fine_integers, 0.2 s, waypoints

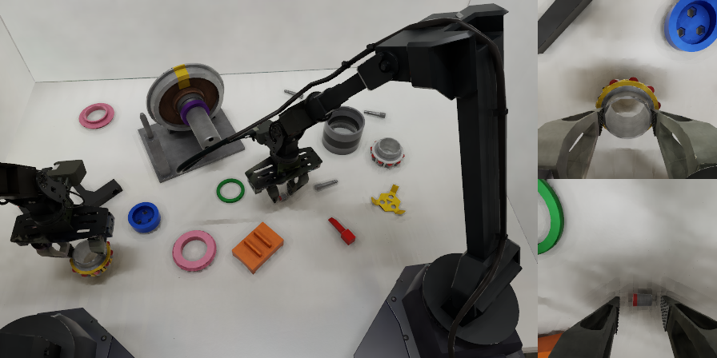R 307 -89 19, -2 5 -100, 33 -94 -5, 32. L 208 284 74, -1 0 -100, -7 -100 0, 50. Camera -119 -3 715, 56 -8 -83, -15 -99 -1
30700,-8908,1897,-30490,-5198,245,3243,20770,28445,7441,-31371,1078,189,4959

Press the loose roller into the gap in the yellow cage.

30860,-8914,1917,-30493,-5118,234,2769,20764,28441,7440,-31373,1077,211,674
